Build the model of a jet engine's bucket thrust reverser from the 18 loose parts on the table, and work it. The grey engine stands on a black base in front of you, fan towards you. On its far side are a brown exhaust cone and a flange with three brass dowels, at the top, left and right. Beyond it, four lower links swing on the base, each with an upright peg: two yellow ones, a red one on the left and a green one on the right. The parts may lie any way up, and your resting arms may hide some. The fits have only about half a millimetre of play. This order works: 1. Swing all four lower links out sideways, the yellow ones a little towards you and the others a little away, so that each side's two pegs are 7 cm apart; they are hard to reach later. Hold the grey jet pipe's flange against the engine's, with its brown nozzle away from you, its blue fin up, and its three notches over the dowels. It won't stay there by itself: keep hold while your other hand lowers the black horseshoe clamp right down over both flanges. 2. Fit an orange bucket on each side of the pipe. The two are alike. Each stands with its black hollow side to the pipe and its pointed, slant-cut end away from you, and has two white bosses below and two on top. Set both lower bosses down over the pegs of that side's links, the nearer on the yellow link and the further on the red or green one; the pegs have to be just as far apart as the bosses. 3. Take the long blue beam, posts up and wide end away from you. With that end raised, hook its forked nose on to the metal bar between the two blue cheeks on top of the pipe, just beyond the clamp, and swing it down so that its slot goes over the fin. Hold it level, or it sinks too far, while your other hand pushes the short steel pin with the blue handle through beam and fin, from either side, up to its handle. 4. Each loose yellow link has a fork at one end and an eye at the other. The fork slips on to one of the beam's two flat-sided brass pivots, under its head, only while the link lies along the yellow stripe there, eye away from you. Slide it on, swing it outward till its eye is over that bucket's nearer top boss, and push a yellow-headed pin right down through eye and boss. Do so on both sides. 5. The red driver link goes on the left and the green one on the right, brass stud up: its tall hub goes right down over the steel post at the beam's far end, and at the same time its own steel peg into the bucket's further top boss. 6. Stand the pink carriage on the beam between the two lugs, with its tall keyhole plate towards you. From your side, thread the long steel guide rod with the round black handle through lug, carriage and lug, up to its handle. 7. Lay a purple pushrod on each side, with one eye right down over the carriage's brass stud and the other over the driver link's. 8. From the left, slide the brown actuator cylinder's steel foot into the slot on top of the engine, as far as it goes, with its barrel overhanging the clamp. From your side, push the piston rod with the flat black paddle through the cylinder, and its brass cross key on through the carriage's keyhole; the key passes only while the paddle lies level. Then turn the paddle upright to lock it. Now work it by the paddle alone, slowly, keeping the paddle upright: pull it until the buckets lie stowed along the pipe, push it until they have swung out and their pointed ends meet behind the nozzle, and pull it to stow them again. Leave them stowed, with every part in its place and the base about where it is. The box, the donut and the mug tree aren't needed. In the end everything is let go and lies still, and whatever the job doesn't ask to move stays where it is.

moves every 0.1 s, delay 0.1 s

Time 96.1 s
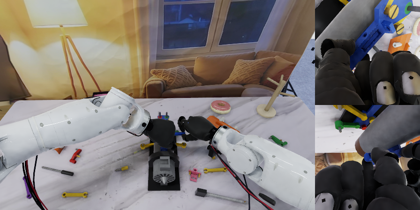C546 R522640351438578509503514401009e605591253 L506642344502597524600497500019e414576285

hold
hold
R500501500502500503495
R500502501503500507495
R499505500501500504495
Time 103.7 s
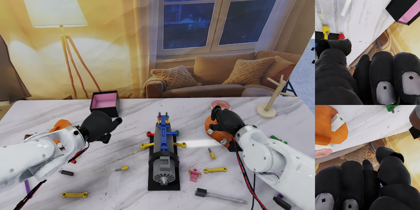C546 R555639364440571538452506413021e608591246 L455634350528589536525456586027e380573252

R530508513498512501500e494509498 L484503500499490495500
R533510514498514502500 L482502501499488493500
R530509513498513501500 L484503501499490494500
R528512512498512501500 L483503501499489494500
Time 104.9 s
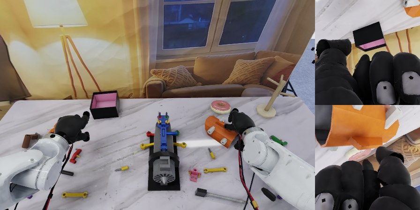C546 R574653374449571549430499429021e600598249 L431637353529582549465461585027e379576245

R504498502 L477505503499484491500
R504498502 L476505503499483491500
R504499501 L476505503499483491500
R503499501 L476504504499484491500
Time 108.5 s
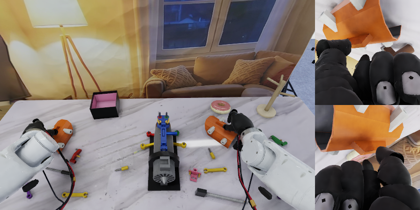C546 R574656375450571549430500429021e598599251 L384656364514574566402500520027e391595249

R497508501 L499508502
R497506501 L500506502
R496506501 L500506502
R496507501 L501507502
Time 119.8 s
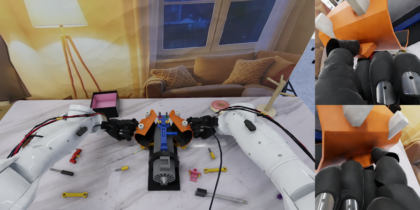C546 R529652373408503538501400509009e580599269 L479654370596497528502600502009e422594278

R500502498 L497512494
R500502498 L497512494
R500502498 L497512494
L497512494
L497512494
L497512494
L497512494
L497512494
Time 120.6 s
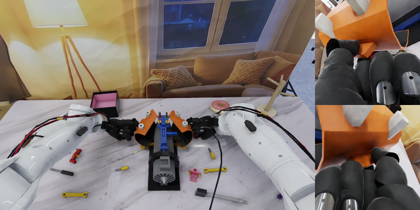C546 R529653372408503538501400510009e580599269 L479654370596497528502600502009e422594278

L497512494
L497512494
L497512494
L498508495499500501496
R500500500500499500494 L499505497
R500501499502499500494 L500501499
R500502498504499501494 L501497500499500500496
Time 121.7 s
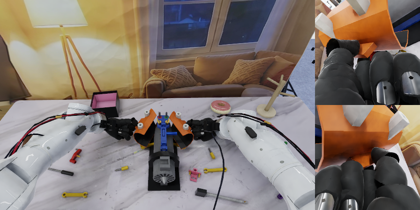C546 R530654371407496538505400501009e582600267 L478652370596498527502600501008e421593278

R500505498 L491498502
R500502500501499500494 L491499501
R500502500 L491499501499501501496
R500502500 L490499501
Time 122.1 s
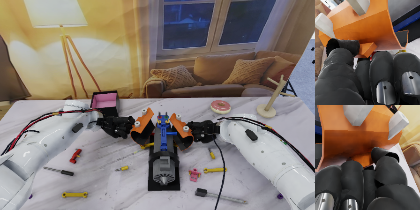C546 R530656371407496537504400501009e583600266 L475651370597500526500600500008e420592279

L493499501499500502496
L494499500
L492499501499501502496
L491498501
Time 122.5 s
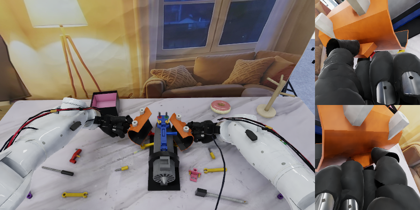C546 R530656371407496537504400500009e583600267 L472650371597502525498600499008e420590280

L494499501
L497501500
L498501500
hold
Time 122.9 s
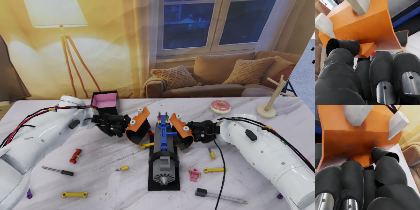C546 R530656371407496537504400500009e583600267 L471650371597502525498600499008e420589280

hold
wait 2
R500501498501500500517 L504502499
R500501497501500500517 L509504498499499499496
R501501495500500500509 L514506497
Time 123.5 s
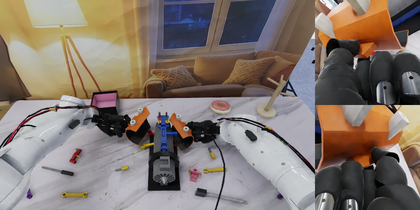C546 R530656370407496536504400500014e583600266 L472650371597503525497600499008e420590280

R502499496 L516507497499500498496
R506498496 L515506498
R509498497 L512506498500500498496
R513499497 L507504499
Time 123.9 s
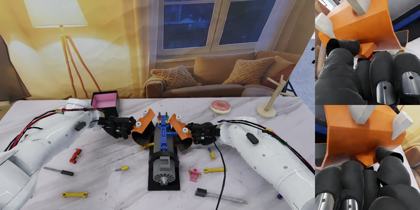C546 R530656368407496536504400500020e584601265 L477652371597501525499600498008e423591280

R514498497 L502503499
R511498499
R510498499
R509497499
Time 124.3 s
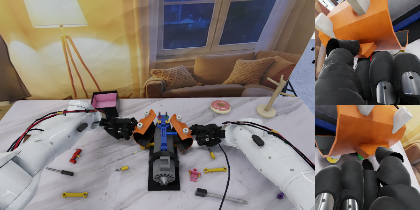C546 R534657367407497536504400500020e587600263 L478653370597501525500600498008e423591280

R510498499
R509497499
R509497499
R510497499
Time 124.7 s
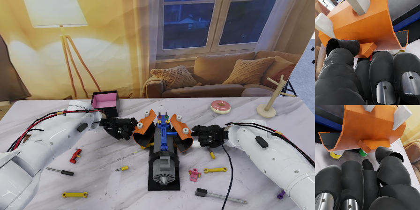C546 R537657365407497536504400500020e588600262 L478653370597500525500600498008e424591280

R507497500
R504497502
R502497502
R502497502
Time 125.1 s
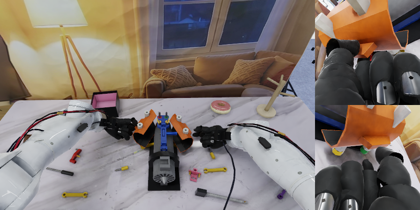C546 R538657365407497536504400500020e589600261 L478653370597500525500600498008e424591280

R502497502
R502497502
R502498502
R501498501
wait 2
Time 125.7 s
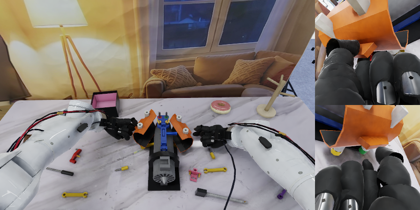C546 R539656365407496536504400500020e589600261 L478653370597500525500600498008e424591280

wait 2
L501500500
hold
L501501501498500501496
L501502502497500502496
L501501503496500502496
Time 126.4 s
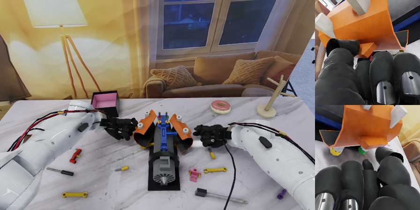C546 R539656365407496537504400500020e590600261 L479654370597502526499600496008e425590281

L501501503496500502496
L501502502496501503496
L501502502496501503496
L501502499
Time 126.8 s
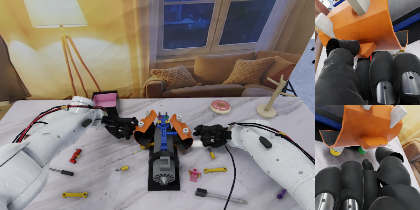C546 R539656365407496537504400500020e590600261 L479655371597506525497599490008e428588284

L500499498
L499499496
L499499495
L499500497
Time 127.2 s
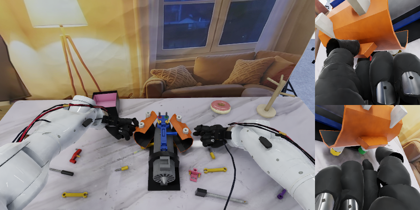C546 R539656365407496537504400500020e590600261 L479655370597507525495599489008e428588284

hold
L500501499502500500496
L500502499504500500496
L500504497505500499496
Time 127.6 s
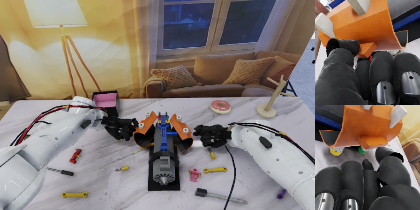C546 R539656365407496537504400500020e590600261 L479655370597506525496600492008e426590282

L499505497505500498496
L499506497503500498496
L499506497
L500505498501500500496
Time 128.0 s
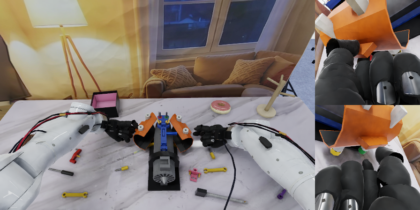C546 R539656365407496537504400500020e590600261 L478657369597502526498600497009e424592280

L500505498
L500504498
L500503498
L500503498
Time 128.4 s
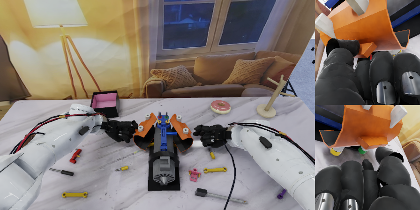C546 R539656365407496537504400500020e590600261 L478657369597502526499600499008e424592280

L500503498
L500503498
L500503498
L500503498
L500503498
L500502498
L500502498
L500502499
L500502499
L500502499
L500502499
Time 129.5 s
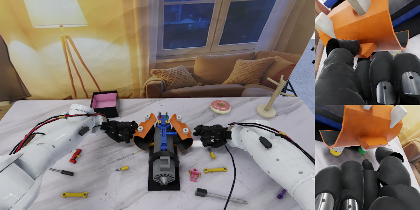C546 R539656365407496537504400500020e590600261 L478657369597502526499600498008e424593280

L500502499
L500502499
L500502499
L500502499
R503495497503498497509 L500502499500500500518
R506489493507496494509 L500502499500500500518
R507489491511494491505 L500502498500500500512
R506492490513493490500 L500499499
R504495490514493489500 L499499497
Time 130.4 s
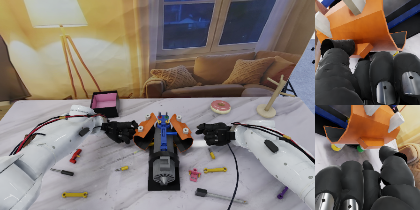C546 R541652363405501531495401488027e595598257 L478658368597502526499600498020e424593279

R503496490514493489500 L499499496
R503497491514493488500 L495499498
R504498491514493488500 L492499500
R504498491513493488500 L487498503
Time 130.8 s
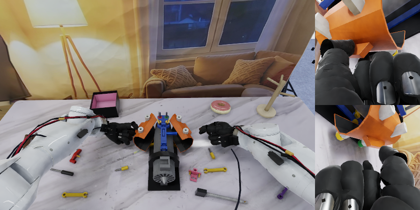C546 R544650360403513523479409463027e601596252 L478658367597502525499600498020e422594278

R504498490513493488500 L483498505
R504498490513493488500 L478497507
R504499490512493487500 L475497507
R504499490512493487500 L482490505505503501523
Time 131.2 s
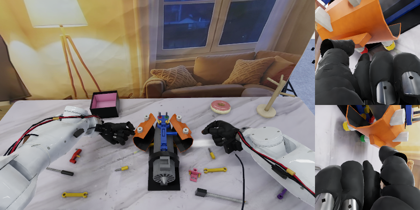C546 R546649358405525518469421447027e605593249 L472658367597502525499600498020e421592279

R504498490513493487500 L491483503510506501523
R505500489512493487500 L496475501514508501512
R505501489511492487500 L496473498516509501500
R505500489510492486500 L495472497517510501500
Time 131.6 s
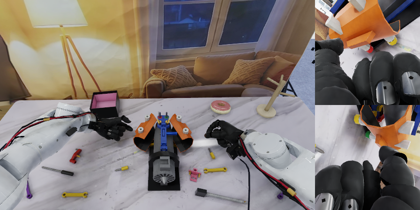C546 R549647354411542514461442429027e609590245 L469650368599500515498599515042e416590278

R505500489509492485500 L495472496517511501500
R505500489509492485500 L494471496517511501500
R506500490509492485500 L494471496517511501500
R506500490509492485500 L494471496518510502500
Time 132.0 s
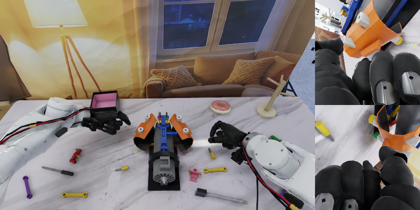C546 R552648350421560512458462418027e613586243 L467640366600499498501592538042e408589274

R505500490508493484500 L494470496518510502500
R505501490506493483500 L493471495517511501500
R505500490505493483500 L493471494517511501500
R506501490505493483500 L492470494518510501500
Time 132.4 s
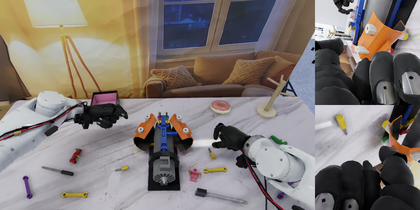C546 R554648347434574512459478411027e615582242 L466631363599503485506582557042e403587272

R506502489505494483500 L492470494518510501500
R506503489503496482500 L492471494517510501500
R506503488501498481500 L492471494517511501500
R506504488500499481500 L491471493518511501500
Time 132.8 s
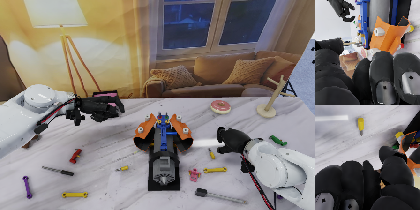C546 R558649343456589513461494408027e617579241 L464621360595510471515566573042e399584270

R505505488499500481500 L490470493518510501500
R505506489498504484500e497506502 L490471491518510501500
R503506489497507486500e494510505 L490471491518510501500
R503509489495511489500 L490472490517510501500
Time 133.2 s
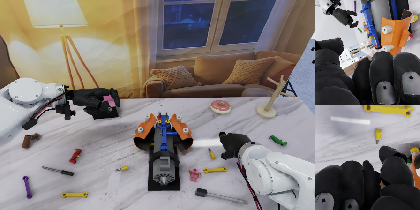C546 R562651338481597513457503410027e616579242 L461611356589520460527547584042e395581269

R502510489494514491500 L490472490518511501500
R502513490494513493500 L490475490516510501500
R502515491494510495500 L491479492513507501500
R504514493495508496500 L492484494511505501500
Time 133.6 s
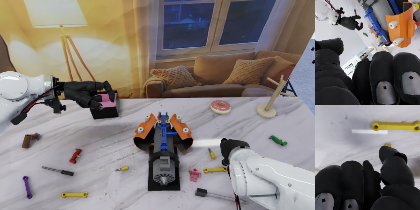C546 R565657333497600505440502420027e612584246 L457601351582532452540526588042e392578267

R502511497497505497500 L493487494507503501500
R501511499498502499500e493512497 L494489494503501500500
R501510499e494513494 L494491495
R501510497498502500500 L495493496
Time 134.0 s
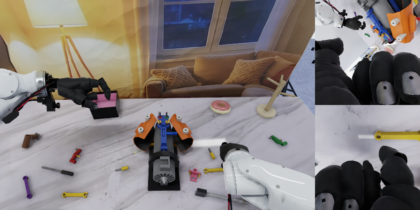C546 R566661332499600502436501423027e610587248 L456598348581535452543522588042e390577266

R501509497 L495493496501501500500
R501508499 L495493496
R501509498499501499500 L495492496502500500500
R500506499e495510495 L496493497
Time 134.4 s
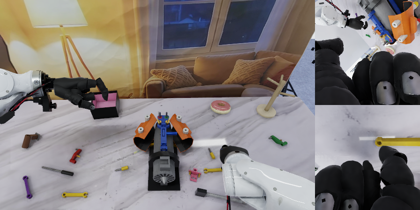C546 R566663332500600501435501424027e609589247 L455597347580535451544521587042e389576264

R499503499e496509494 L498495499
R499503498 L499497500
R500502499 L498497501
L498497501
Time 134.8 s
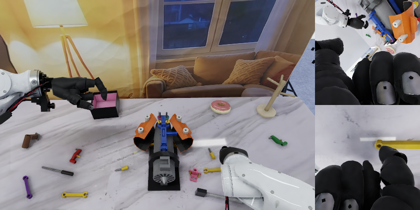C546 R566664331500600501435501424027e608592245 L454596346580535452544521588042e388576263

L498497501
L499497500
L499498500
hold
